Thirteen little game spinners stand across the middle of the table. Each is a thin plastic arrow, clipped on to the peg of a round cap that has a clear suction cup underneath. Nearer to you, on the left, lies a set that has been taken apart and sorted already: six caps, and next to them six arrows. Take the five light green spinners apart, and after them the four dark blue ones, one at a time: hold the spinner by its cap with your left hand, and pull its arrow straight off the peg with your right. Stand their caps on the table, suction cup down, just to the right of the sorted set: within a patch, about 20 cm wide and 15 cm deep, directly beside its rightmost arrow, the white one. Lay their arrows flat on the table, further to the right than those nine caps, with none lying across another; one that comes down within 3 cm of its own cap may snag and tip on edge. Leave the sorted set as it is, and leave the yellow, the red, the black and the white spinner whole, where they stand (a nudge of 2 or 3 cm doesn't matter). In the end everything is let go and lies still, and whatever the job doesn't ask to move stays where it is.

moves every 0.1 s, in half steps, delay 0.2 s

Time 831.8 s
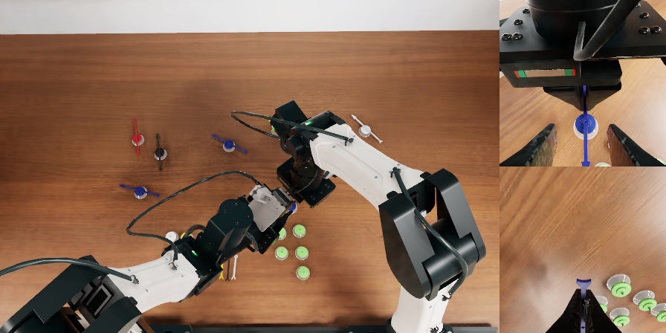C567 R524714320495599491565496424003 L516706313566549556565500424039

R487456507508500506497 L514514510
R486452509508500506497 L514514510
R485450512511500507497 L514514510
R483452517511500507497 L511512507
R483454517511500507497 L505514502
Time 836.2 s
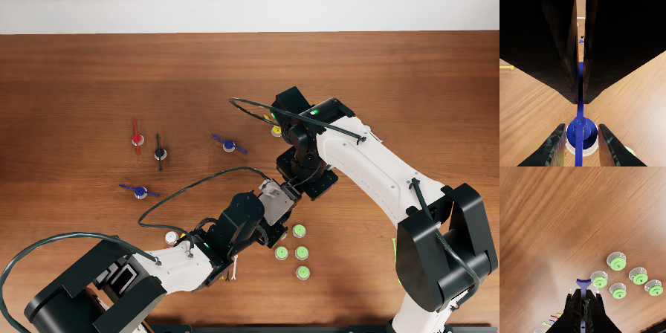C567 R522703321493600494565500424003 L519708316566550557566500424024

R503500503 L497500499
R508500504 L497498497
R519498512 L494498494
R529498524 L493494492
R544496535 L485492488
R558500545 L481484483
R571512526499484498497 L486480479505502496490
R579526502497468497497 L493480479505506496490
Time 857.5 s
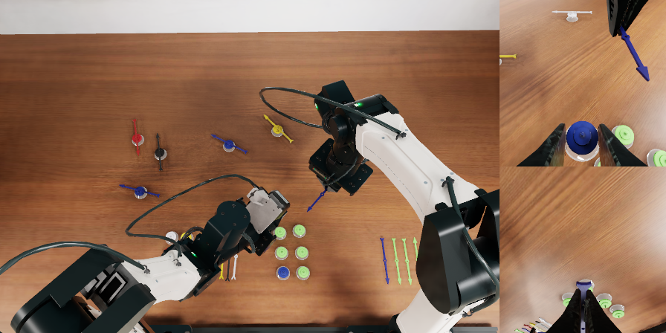C567 R540703321492599493578501437003 L514709312567550555564499423024

R551536452497466497497 L485508482499510504490
R553534452499462496497 L483510481499510503490
R555540445499458496497 L479514478499510503490
R548536449496466495497 L482512479499510503490
R550538449496462495497 L487508481501510502490
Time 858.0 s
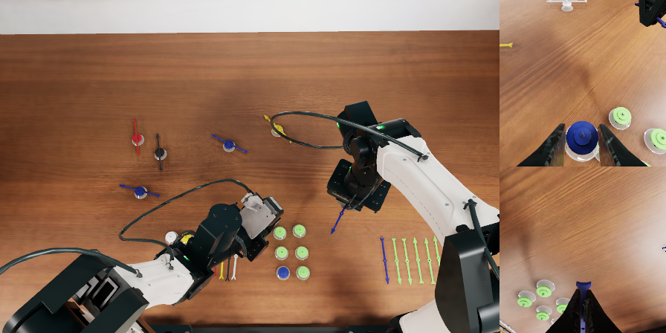C567 R549708312493599492589502455003 L510712309568553551561498421024

R553544445497458497497 L487508481503512501490
R545540448497466497497 L490508484503510501490
R543540449497462497497 L490512484501512502490
R542544451497460497497 L491514486499512503490
R537540455494466496497 L491516486499510503490
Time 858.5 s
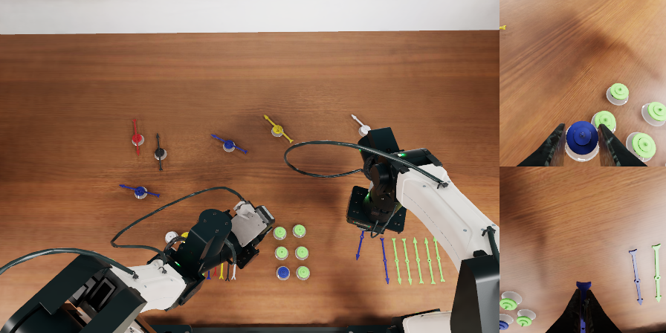C567 R556713304495600492597503474003 L507715306569554549558499419024

R529542462494462496497 L495520487499508503490
R525542470497462497497 L496524489499506503490
R523542469495466498497 L494524489497506503490
R519538474494476496497 L495528491
R512536481495486498497 L497528492
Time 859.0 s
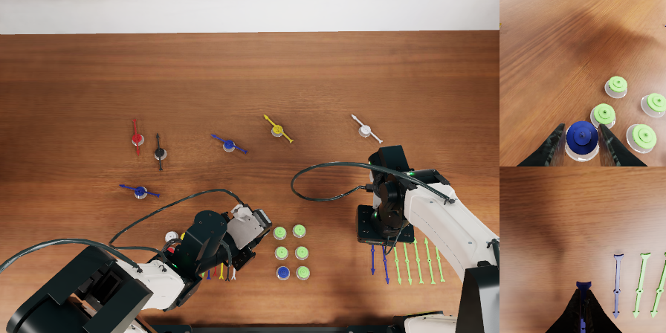C567 R561718298497600492600502495003 L506717305570554547556499417024

R510536481494492496497 L497530491
R509536478490496497497 L497530491
R510538475490498497497 L497526492
R508540476489498498497 L497528492
R508538476489498498497 L497526491
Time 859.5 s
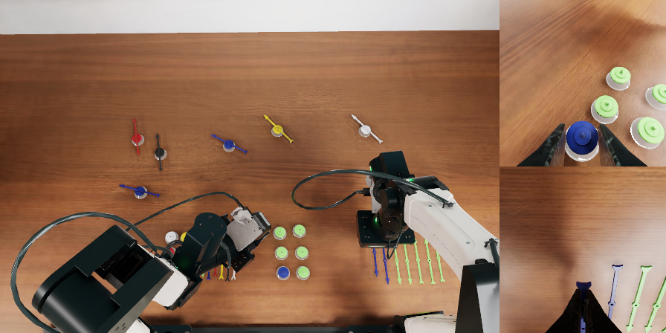C567 R561721299498600494600502501003 L506721305570553547556499417024

R508534476489498498497 L497520491
R510528473490500497497 L497512492
R510524473490500497497 L498508494
R508524476490500497497 L500508494
R509522478490500497497 L498506494
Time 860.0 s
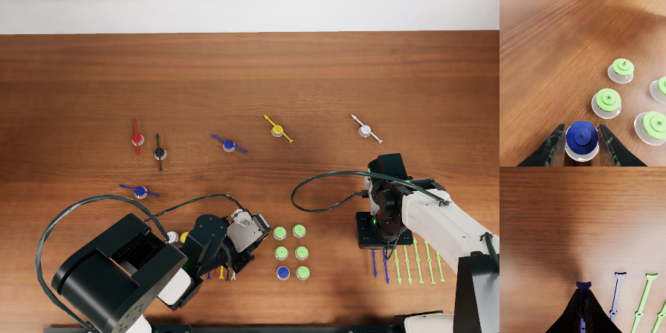C567 R561723299498600493600502501003 L506723305570554546555499417024

R509522478490500497497 L498506494
R509518482490500497497 L499504496
R505510490 L499504496
R502506495
hold
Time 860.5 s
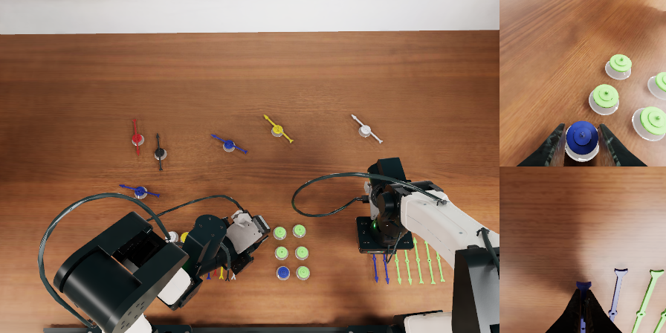C567 R562726296499599489600501501003 L505724304571555545554499416024

hold
hold
hold
hold
R500500500501500502521 L501500502500498500514
R501500502501500502521 L501500502500498500511
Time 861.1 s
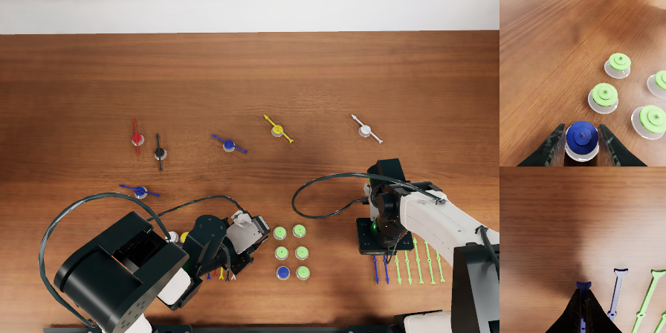C567 R563726296499599489600501501003 L505724304571555545554499416024

R498498501500500500514 L500500500500498500509
hold
hold
hold
R498478501 L494476500
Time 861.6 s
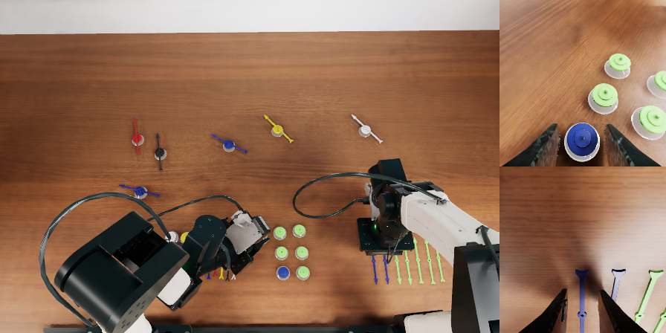C567 R563726296499599489600501501023 L505724304571555545554499416035

R498458501 L490452497
R497456510 L490430527504516499500
R495460529513500502500 L489426559506532498500
R496472525511500502500 L504440554509532497500
R498476518507500502500 L516436558518542491500
R496474518507500502500 L507448561513546493500
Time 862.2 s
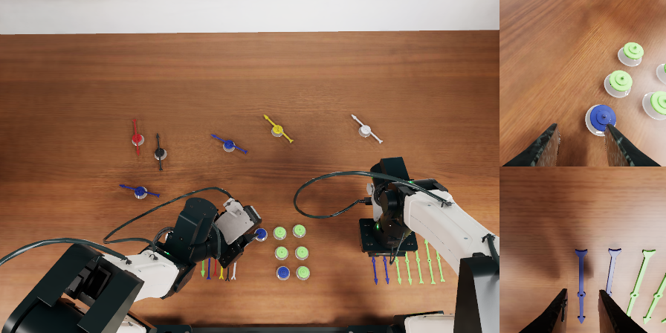C567 R563722294500599487600501501023 L499720308568563537552495415035

R495472521509500501500 L498452579511546496500
R495472521509500501500 L499454581515550495500
R497470520509500501500 L497458582518552496500
R497470520509500501500 L496460584518552496500
R497470520509500501500 L493462589521550495500
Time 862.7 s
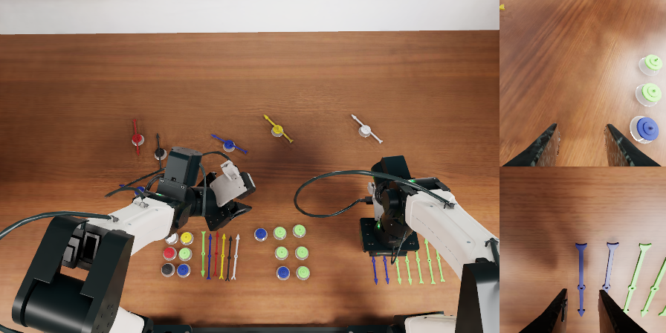C567 R563720294500599486600501501023 L496717321572567518533490406035

R497470520509500501500 L490464593523550494500
R497470520509500501500 L488468591521548495500
R497470520509500501500 L486472592523546494500
R497470520509500501500 L484476595524546496500
R497470520509500501500 L484478593524544496500
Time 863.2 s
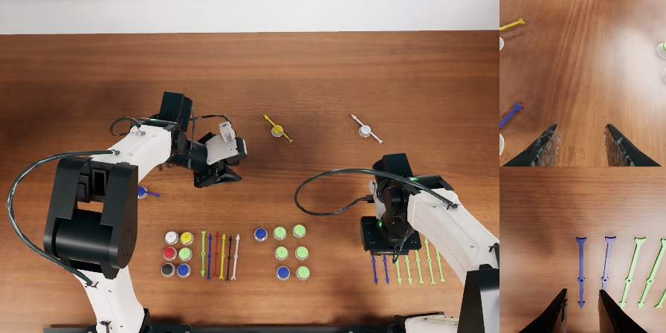C567 R563718294500599486600501501023 L491714338572569497507488401035

R497474520509500501500 L492482567523532494500
R496474518509500501500 L491488558521532495500
R496474518509500501500 L490490550514530497500
R496474518509500501500 L488496557516530498500
R496474518509500501500 L486500550515526499500
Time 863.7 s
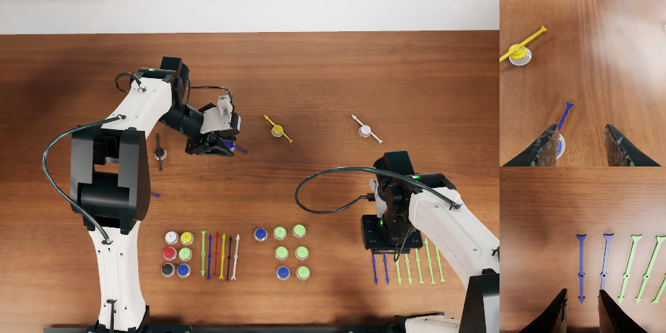C567 R563716294500599486600501501023 L488713351570570484486492401035

R498478518507500502500 L489498536515520499500
R498478518509502501500 L493504522512512498500
R496480518509500501500 L495508510508508497500
R495482517507500502500 L496510506505504496500
R497482516507500502500 L497512503
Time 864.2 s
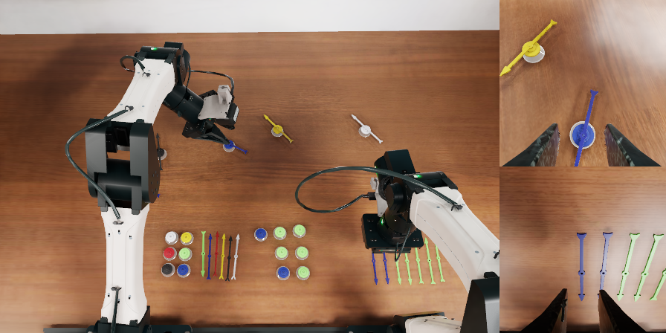C567 R563715294500599487600501501023 L486715356567571480475496403035

R497482516507500502500 L496514501
R496484514507500502500 L496518495
R496490508 L496514495
R499496503 L497508497
L497504499
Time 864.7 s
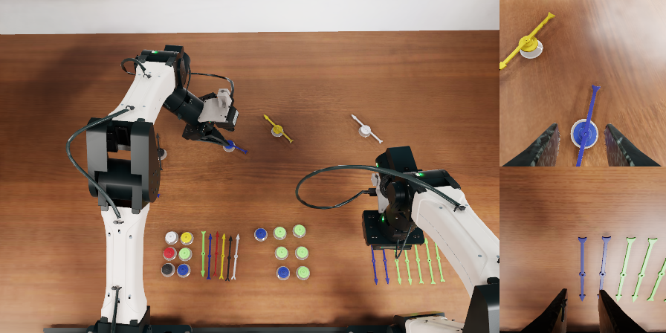C567 R563713296499599490600501501023 L486717356567572480474497403035

L497504499
L497502499
L497502499
L499504498
hold
L503502497
L503500497
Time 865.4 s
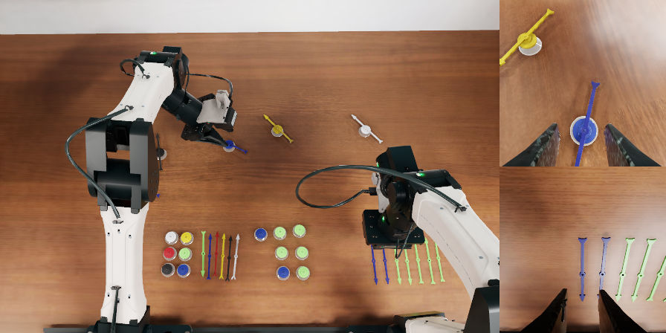C567 R563713296499599490600501501023 L485718356567572480474498404035

L504498499
hold
hold
hold
hold
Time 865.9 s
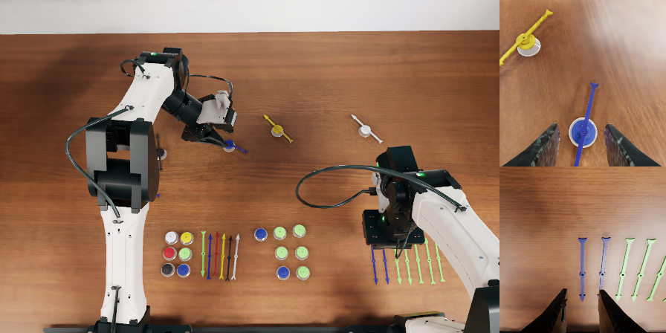C567 R563713296499599490600501501023 L486718356568571480474498404035

hold
L502512499500500500505
L502520499500500500505
L501524497
L501520497
L501516497
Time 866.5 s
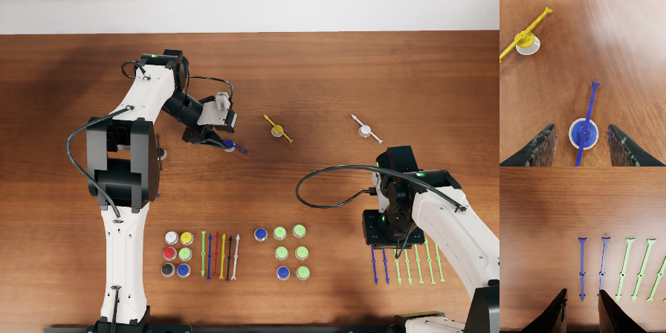C567 R563713296499599490600501501023 L486721356568570480474498404039

L502514499
L504516499499498503500
L503512497
L503510497
L503508497
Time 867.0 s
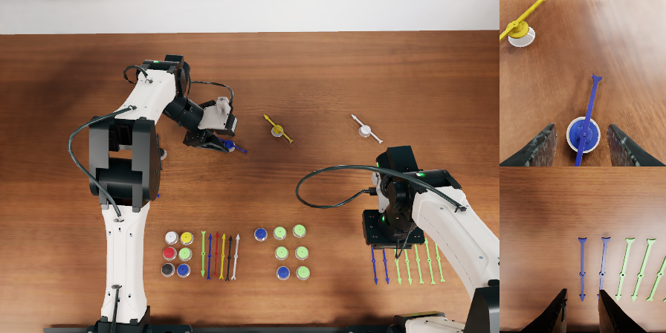C567 R563713296499599490600501501023 L486724355568571480474498404039

L504506499
L504504499
hold
hold
hold
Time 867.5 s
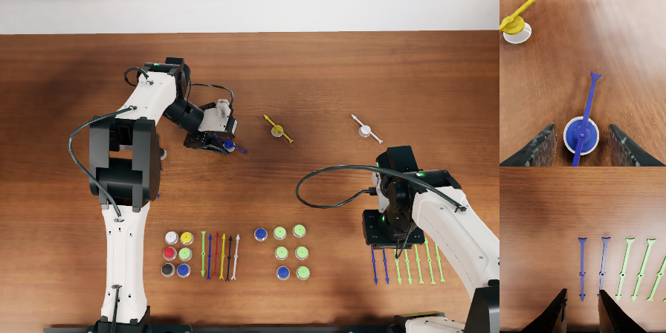C567 R563713296499599490600501501023 L486725355568570480474498404039

hold
L501500502498498501460
L501500502500498500460
L501500502501500502476
L500498500500500500476
L498498501500500500476
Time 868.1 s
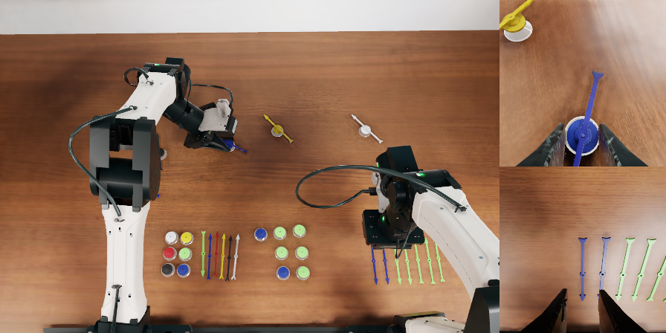C567 R563713296499599490600501501023 L486725355568571481475497403024

R495492504494514500500 L498476501
R492482507489528500500 L501454502
R479480520487540500500 L509444490503484501490
R469486526484548502500 L519434489509470501490
R454490533482550502500 L535426462504456501490
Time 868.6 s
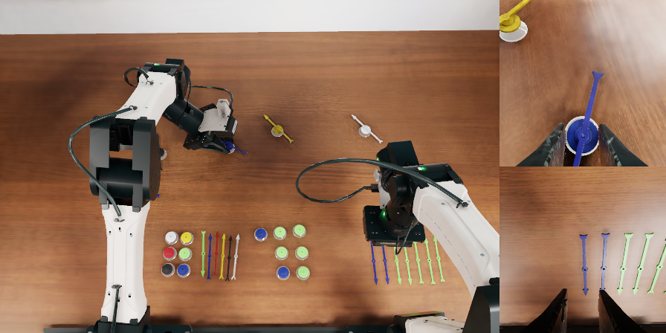C567 R562709298498599487600501492023 L486725354568570480477495403024

R444492539482550504500 L550422444500452500490
R456498526488538502500 L542438451493464498490
R454502527486538503500 L540456446487462498490
R449500529484540503500 L538470446492456501490
R456504526486534503500 L529470450490464501490
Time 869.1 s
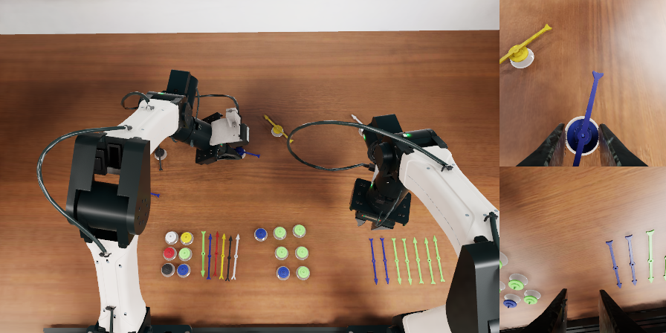C567 R554706305491598481594502466023 L494718347571570501501501400024

R452504525485536505500 L537464449492460501490
R444504528483540506500 L538468451496456501490
R451508524487532505500 L528476452492462503490
R448508522485534505500 L532476453492458503490
R443508526483538506500 L533480455497452503490
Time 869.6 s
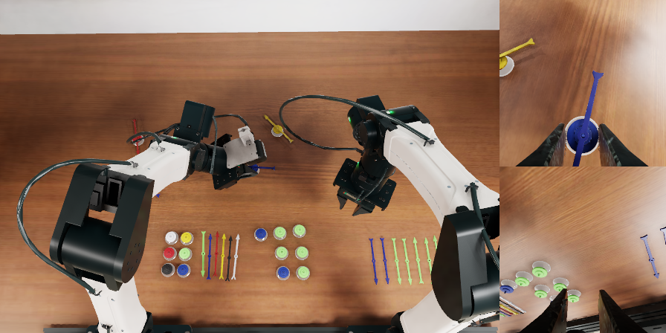C567 R545705313483596478585503447023 L503716334569571515522498402024

R450510522485532505500 L526480459497460503490
R449510518483536506500 L524480460497454503490
R445510519481540507500 L527482461501448502490
R440510521482546509500 L529482456501442502490
R442512516481548511500 L523482464501438502490
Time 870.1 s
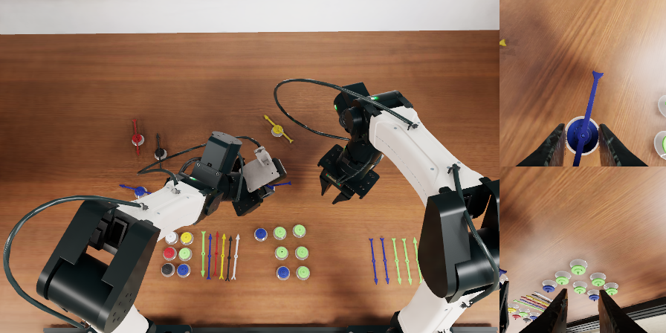C567 R536704319474594477572503430023 L511716323564572528543498410024

R458512508484536508500 L505482490503448501490
R461512505486536509500 L497480499504460501490
R460514501487538511500 L499476498508474499490
R470516494486532507500 L503474497508484499490
R475518477484520503500 L499466504510490499490
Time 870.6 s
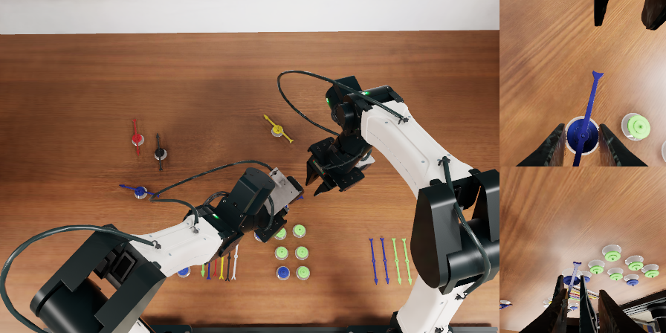C567 R528704324461590481552505415023 L516716315554574540562496422024

R476518473487510500500 L495460510510492499490
R474516473492504501500 L497458510510494499490
R478516474494504500500 L499458509510494499490
R481514475494502500500 L501456510510496499490
R483512474 L502452512509496497490
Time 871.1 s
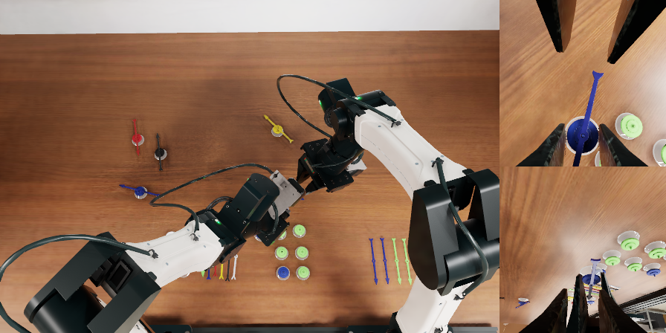C567 R524705322458589481545502411023 L516715315552574541564497424024

R481510477 L505448515511496496490
R486510479 L509448518513498495490
R491508482 L511450519513498495490
R495508485 L511454519513498495490
R497508484 L511456519513498495490
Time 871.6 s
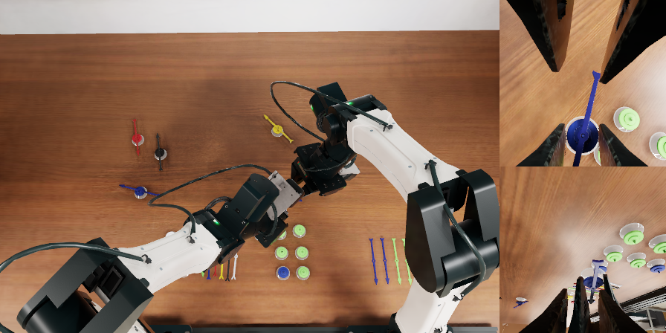C567 R521706321458588480545501410023 L515714314551576540565497424024

R497506486 L509456518513498495490
R499504492 L509456518513498495490
L508464516511498496490
L505480509506498498490
L501494502
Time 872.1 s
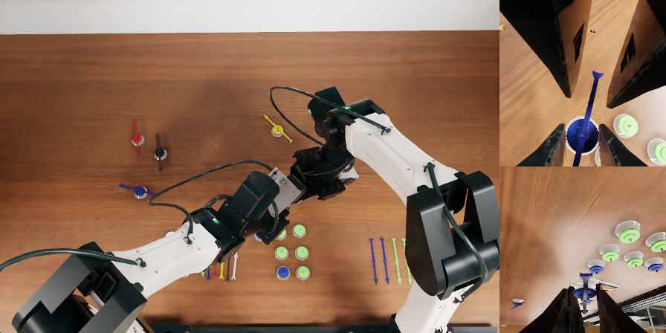C567 R521707319458588479544499410023 L516709316553573544566498425024

hold
hold
hold
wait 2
R499500503502500499477
R498500505502500499477
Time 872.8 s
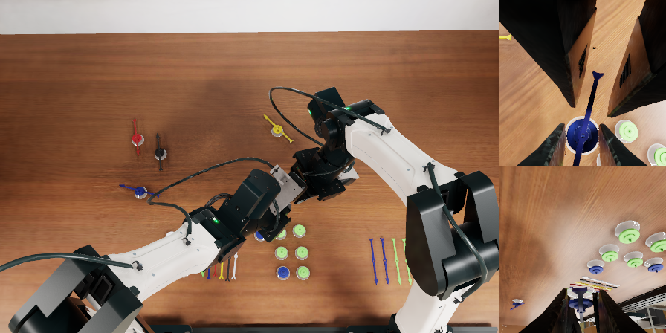C567 R521707319458588479544499410023 L516708316552572545566499425024

R499500503499500498494
hold
R498500505499488498500
R497500510500474500500
R494500513500460500498
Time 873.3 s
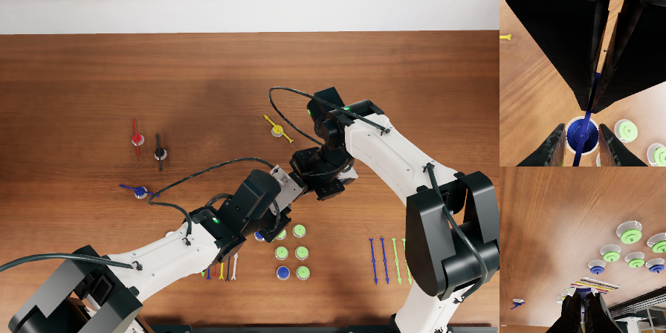C567 R521707319458588479545500411003 L516708316552572545566499425024

R492506513503450501497 L500506500
R493502509505456502498 L499508496
R496498506508462504498 L500510494501508504490
R497492503508466504498 L501510491501512504490
R496490501507470502498 L501510491501512504490
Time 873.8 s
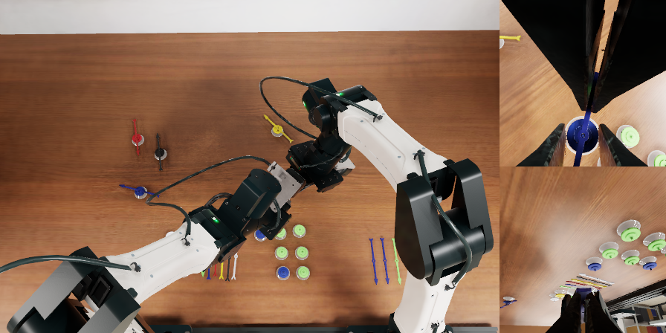C567 R520705321461588472554497416003 L516707318551571548570498428024

R492494507505482502498 L500510494
R495494510503488501498 L496510495
R500492511502494499498 L493510498496494499490
R500494513 L494510500496492499490
R500498511 L494510500496492499490
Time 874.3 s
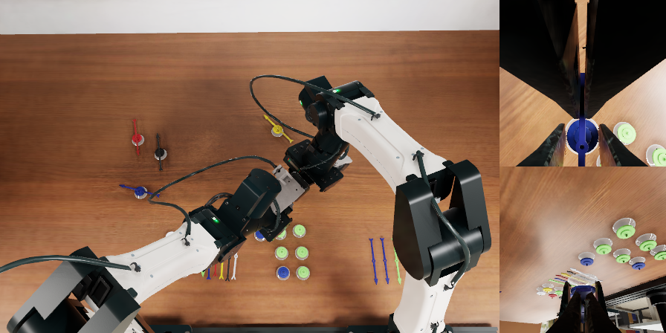C567 R520702319464588470563500422003 L517707316554571545563501423024

R501498510 L494510500496492501490
R500498511 L494506502498494501490
R500498511 L495504504
R500498511 L496502501
R501504508
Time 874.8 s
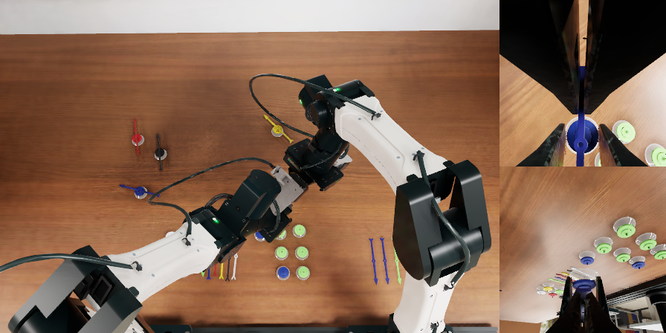C567 R520702320463588470563500422003 L517708316553572545565499424024

R503508503
R503508501
R503506501
R503504501
hold
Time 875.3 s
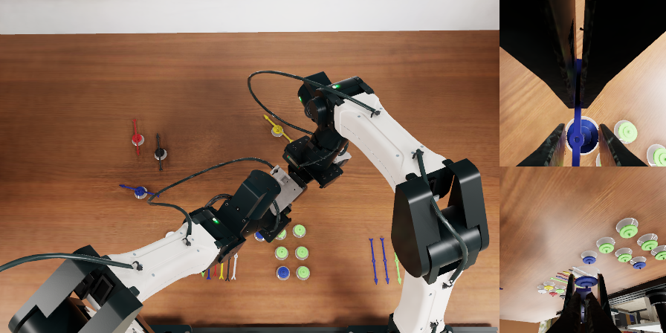C567 R519702321464588470564500423003 L516708316552572545566499425024

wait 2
R505500502 L499500498
R510500503 L497500497
R519498512 L494498496
R529498522 L492496494
R543498538 L485492488
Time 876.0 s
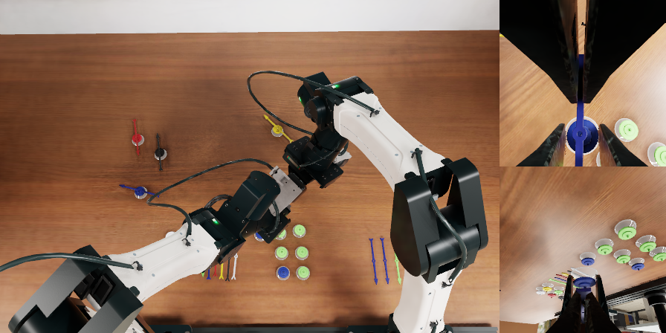C567 R520702320465588469565499424003 L516710315552573545566499425024

R557496548 L481486483
R565504528504486501498 L483482483503504497490
R569512503504470501498 L488484485503506497490
R568520472506458498498 L490492478503510497490
R569528455506454498498 L488498472501512497490
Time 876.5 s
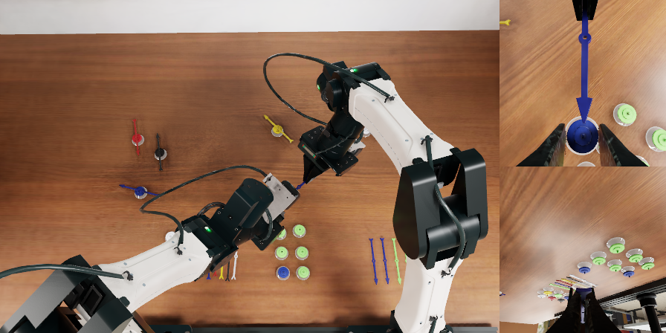C567 R529702325467588467568499427003 L512710312552573545566500425024

R554524455504466499498 L495494479503510497490
R552516456509466501498 L498490475502512495490
R556510453513462502498 L498494469502512495490
R547504460509470501498 L499492473502512495490
R551510457509468501498 L498496469504512494490
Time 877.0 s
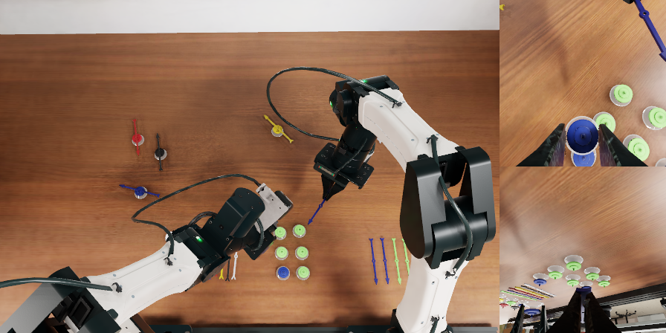C567 R539708316476588460584498446003 L508712307552574543564500423024

R554518449511464500498 L499500460504514494490
R545512454508472499498 L500500464503512497490
R547514454508468499498 L501502466503512497490
R552522450511464500498 L500502464502514495490
R544516457506472500498 L500502470503512497490
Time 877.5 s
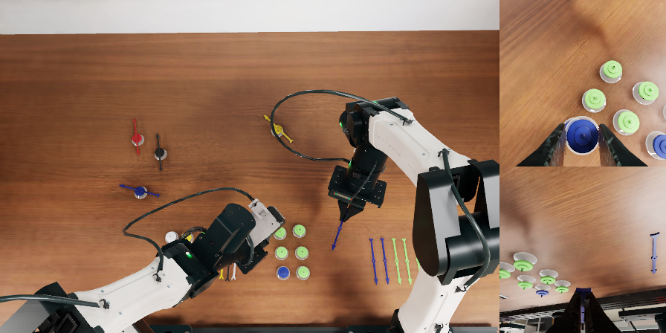C567 R546712308485589458594499465003 L506715301554574541561500421024

R542518458506470500498 L503504473503512497490
R539524461509468501498 L506504475502514495490
R535518462506472500498 L505504477502512495490
R530520470506470500498 L506506481502510495490
R526522478509470501498 L509506484502510495490
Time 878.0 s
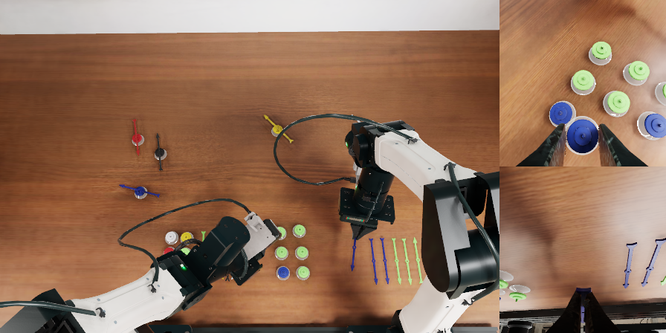C567 R553717299494590457599500485003 L504718296555574539558500419024

R522520478507472502498 L507508485501508497490
R515518482504482501498 L506516487500508500490
R511516490504490501498 L505518490498506501490
R509516490 L504520492498506501490
R507516489 L506520492
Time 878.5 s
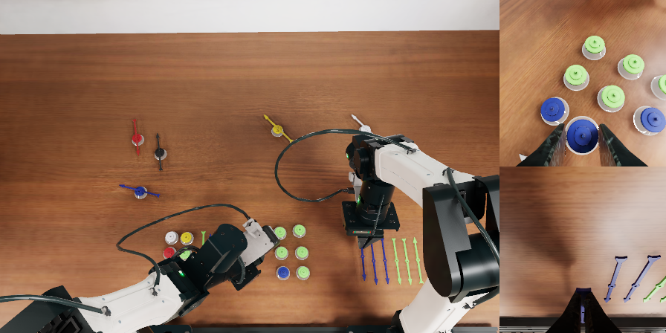C567 R556722297499591459600501499003 L504720295557572540557500418024

R506518487 L506518492
R507522485 L504520492498506501490
R507522483 L506516492
R506516481 L506510492500506500490
R507512483 L504504492500506500490
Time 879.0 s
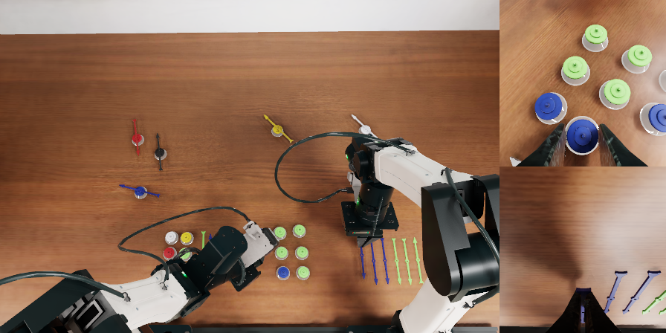C567 R556724298499592461600501501003 L504724295557572540557500418024

R507510483 L504500494
R507508483 L507500495
R507508483 L507500495
R505508485 L507500495
R504506488 L505498496
R502502495 L505498496
